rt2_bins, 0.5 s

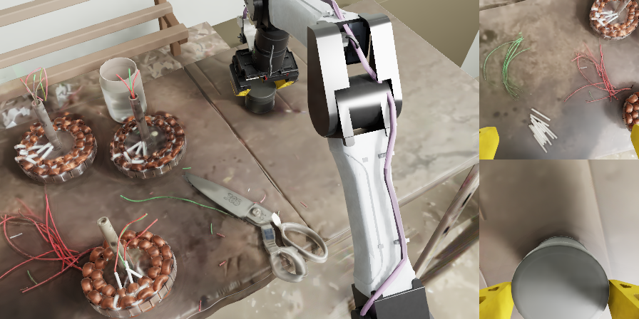R 521 -271 49, 25 0 -97, -4 -100 -1, 64. L 276 291 307, 48 -2 -88, -2 -100 1, 94. Camera -125 2 702, 58 -21 -78, -33 -94 1

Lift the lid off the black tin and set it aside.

0 127 97 158 128 110 113 92 128 128 128 128 128 128 0
